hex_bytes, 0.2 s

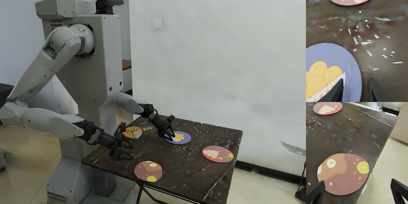R -95 544 857, 85 52 6, 7 0 -100, 89. L 109 637 1159, 69 68 -24, -47 17 -87, 35. Camera 677, 0 34 94, 100 0 0

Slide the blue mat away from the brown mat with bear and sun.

80080080080080080001E7EC80280A8008008009F4
